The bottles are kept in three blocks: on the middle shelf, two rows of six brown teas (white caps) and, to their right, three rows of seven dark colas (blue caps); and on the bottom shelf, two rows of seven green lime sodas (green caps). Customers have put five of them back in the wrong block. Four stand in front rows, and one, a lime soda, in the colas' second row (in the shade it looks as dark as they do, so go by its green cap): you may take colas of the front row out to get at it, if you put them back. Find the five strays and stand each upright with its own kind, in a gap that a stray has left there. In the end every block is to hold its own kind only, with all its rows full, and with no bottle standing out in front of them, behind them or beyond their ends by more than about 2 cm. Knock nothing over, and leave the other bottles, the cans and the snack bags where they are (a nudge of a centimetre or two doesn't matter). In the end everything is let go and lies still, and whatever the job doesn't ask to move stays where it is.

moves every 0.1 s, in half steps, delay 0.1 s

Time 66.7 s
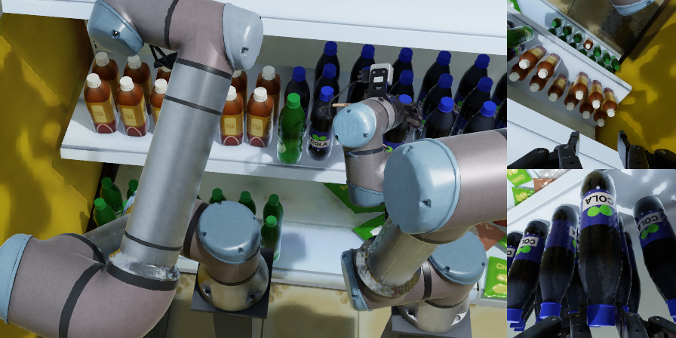C555 R583771480550555567420500560032 L450694460477588542412500453045

hold
hold
hold
R507502511504502498490
R512504521509504493490
R519506530513508490490
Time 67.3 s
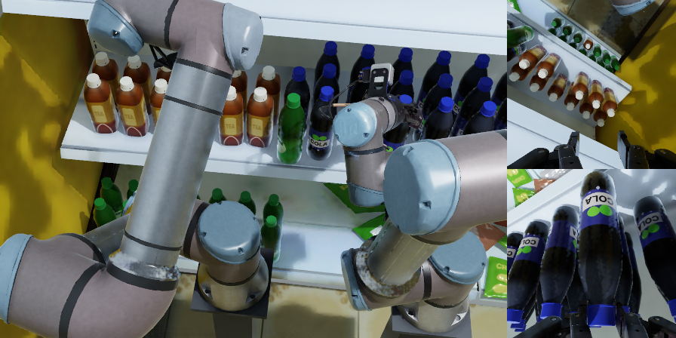C555 R583771480550555567420500560032 L450694460477588542412500453045

R522506534513508489490
R517510526511506491490
R512516519507504493490
R507516509
R503516506
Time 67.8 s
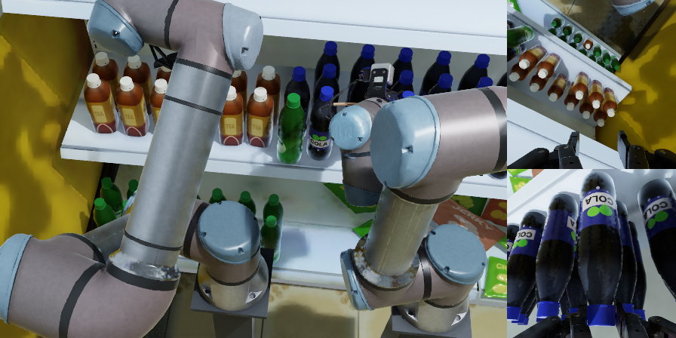C555 R586772484555549568422500563032 L450694460477588542412500453045

R502512502500500500522
R500510500500500500522
R500506498500500500522
R500506498500500500522
R479482472500500500521
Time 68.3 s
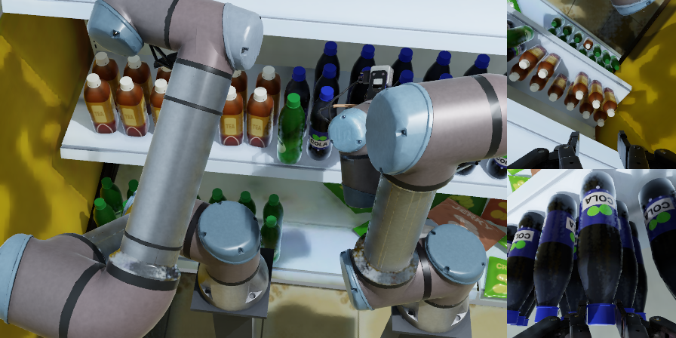C555 R586774484555548568422500563050 L450694460477588542412500453045

R458460446
R444444430506492495500
R439436418513484490500
R438434416519476486500
R440434416522472483500
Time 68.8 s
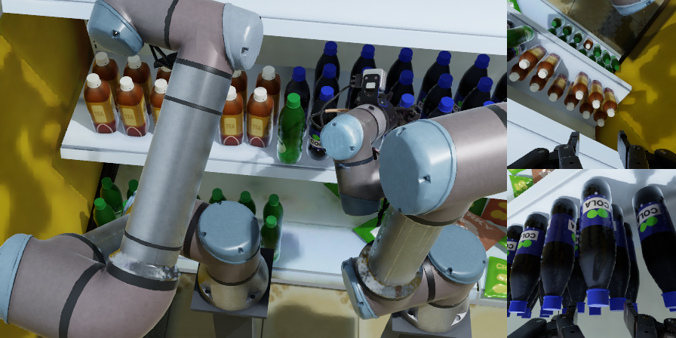C555 R578766475553543573419500559054 L450694460477588542412500453045

R440434416526470483500
R440434416526468483500
R456450434521476488500
R471466455515484490500
R485482474508490495500
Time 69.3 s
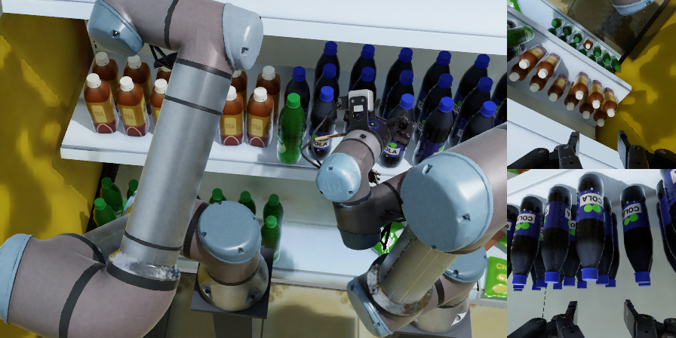C555 R570757465545531584412500547054 L450694460477588542412500453045

R492492487504496498500
R497498494
hold
hold
hold
